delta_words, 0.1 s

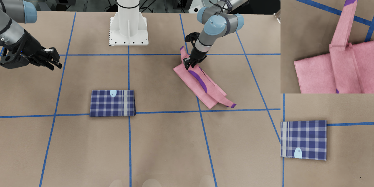R -331 558 372, 30 95 1, -95 30 -4, 37. L 335 745 524, -1 100 0, 94 1 35, 37. Camera 809, 5 91 41, 100 -5 0

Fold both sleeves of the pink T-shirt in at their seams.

R right 0 open 1 L right 25 up 23 away 23 tipaway 0
